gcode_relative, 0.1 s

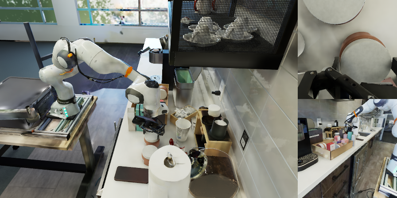R 648 -300 67, 1 0 -100, -93 38 -1, 87. Camera 729 -1108 862, -10 83 -55, 99 12 0

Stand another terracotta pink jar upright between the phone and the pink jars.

G91 G1 X1.8 Y3.0 Z13.2 A-0.1 B-0.1 C-0.7 S87.6
